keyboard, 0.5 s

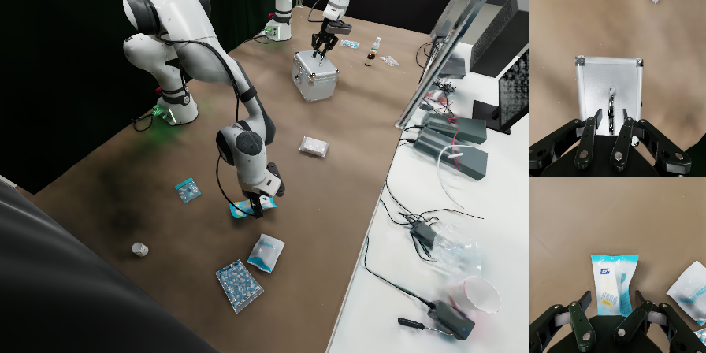R -30 753 386, 1 100 0, 29 0 -96, 88. L 287 574 1160, -19 98 -5, -94 -19 -28, 46. Camera 768, 1 82 57, 100 -1 0

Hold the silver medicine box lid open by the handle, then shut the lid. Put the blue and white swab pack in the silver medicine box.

L> x1
